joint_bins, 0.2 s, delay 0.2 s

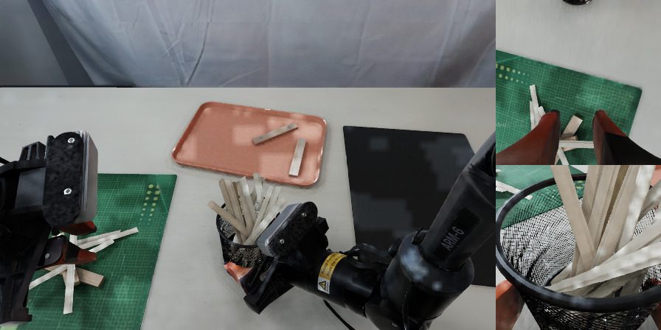R joints 45 116 -21 -6 -64 2, 253 -17 36, 57 69 -45, 77 -64 -1, 87. L joints -22 60 -40 -8 54 56, 179 170 169, 30 -25 -92, -95 -18 -26, 21. Camera -12 -14 483, 70 1 -72, 0 -100 -1

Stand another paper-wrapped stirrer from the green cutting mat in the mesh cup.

128 128 128 128 128 128 200 114 104 144 153 126 169 55
